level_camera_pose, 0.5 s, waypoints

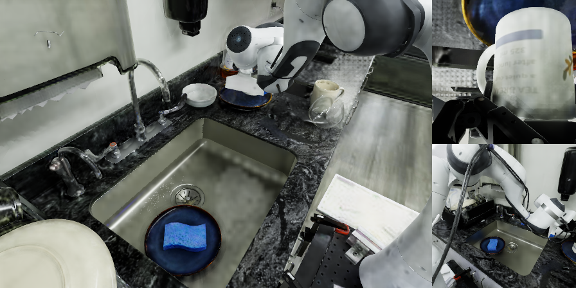R 176 431 931, 30 60 74, -93 0 38, 81. Camera 693, 3 65 76, 100 -5 0
R544608483530560574407500538081

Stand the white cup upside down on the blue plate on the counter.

R538614487526552581404502529041
